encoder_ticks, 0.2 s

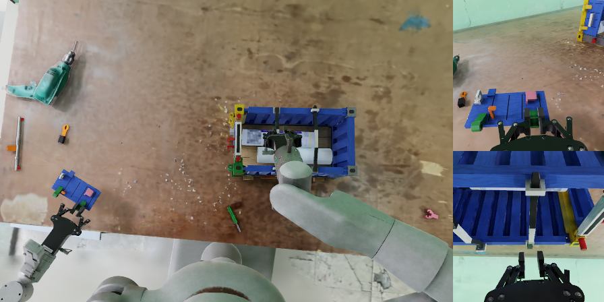R joints 139 32 -123 -116 -7 -17 57, 435 -74 265, 54 6 -84, -17 98 -4, 18. L joints 77 22 -49 -103 -52 -26 -60, 155 443 103, 91 -35 -24, -37 -93 -4, 11. Camera 265 32 1150, 12 2 -99, 16 -99 0
3633,2408,647,726,1969,1856,2698,18,2919,2298,1489,881,1452,1748,1366,11

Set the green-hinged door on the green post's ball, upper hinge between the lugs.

3632,2375,646,759,1918,1835,2693,16,2881,2309,1481,842,1493,1751,1380,0
